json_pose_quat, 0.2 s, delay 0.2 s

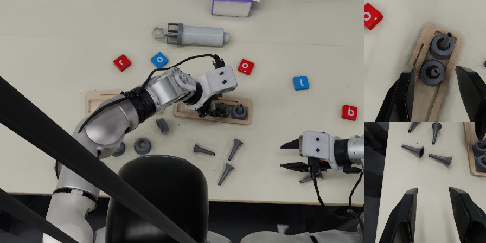R 247 -221 80, 9 79 -61, 99 -1 13, 34. L 372 -87 51, 18 -62 -76, -96 -29 1, 42. Camera -77 -31 955, 40 3 -91, 7 -100 0
{"right": {"position": [0.247, -0.221, 0.080], "rotation": [0.268, -0.616, -0.651, -0.353], "gripper": 0.034}, "left": {"position": [0.372, -0.087, 0.051], "rotation": [0.209, 0.754, -0.559, 0.274], "gripper": 0.042}}

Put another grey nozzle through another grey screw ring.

{"right": {"position": [0.242, -0.266, 0.063], "rotation": [0.204, -0.602, -0.725, -0.265], "gripper": 0.033}, "left": {"position": [0.353, -0.054, 0.076], "rotation": [0.210, 0.740, -0.583, 0.260], "gripper": 0.043}}
